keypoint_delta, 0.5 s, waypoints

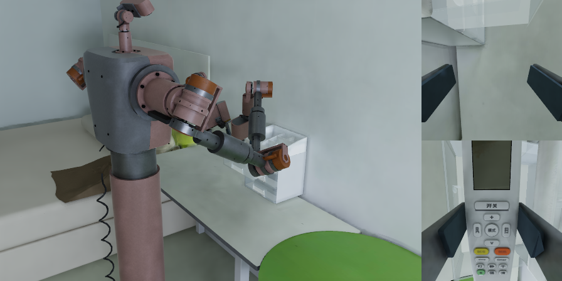R 149 598 1557, 3 94 35, 81 -23 54, 47. L 51 615 1699, 32 94 -9, -80 22 -55, 78. Camera 837, 0 34 94, 100 0 0

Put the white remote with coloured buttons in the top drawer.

R510558506537491521467511474 L500500500504499503496501498
